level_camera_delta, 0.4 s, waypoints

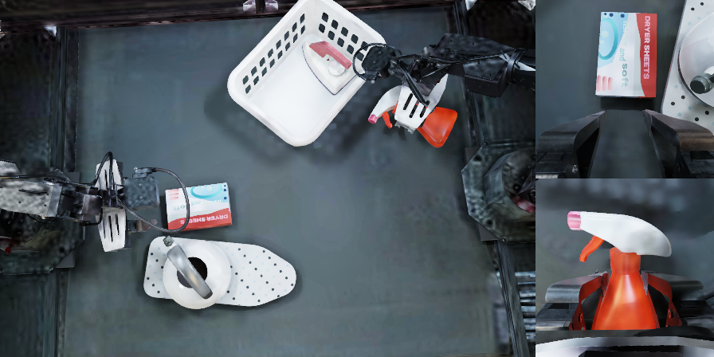R 263 858 342, 2 100 -1, 49 0 87, 35. L -228 869 156, 46 88 8, 17 1 -99, 39. Camera 927, -1 97 24, 100 1 0

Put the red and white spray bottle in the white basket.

R496485503501500503465 L500500500500500500499
